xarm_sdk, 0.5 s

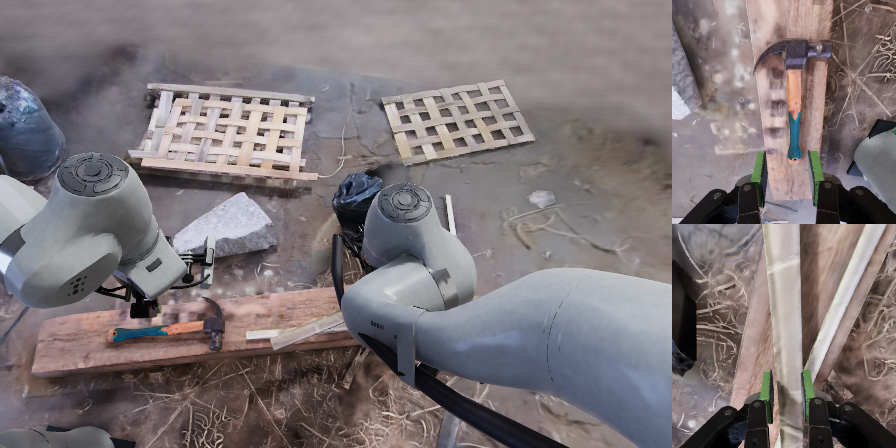R 378 -84 110, -3 1 -100, -82 -57 2, 28. L 285 296 199, -9 12 -99, -96 -26 6, 39. Camera 83 -51 950, 46 8 -88, 16 -99 0
right.set_servo_cartesian([377.5, -84.4, 109.6, 179.0, 1.2, -55.5])
right.set_gripper_position(269)
left.set_servo_cartesian([284.8, 296.1, 198.5, 176.7, 7.9, -75.3])
left.set_gripper_position(383)

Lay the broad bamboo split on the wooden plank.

right.set_servo_cartesian([380.2, -33.6, 77.3, 176.2, 0.3, -74.2])
right.set_gripper_position(0)
left.set_gripper_position(384)
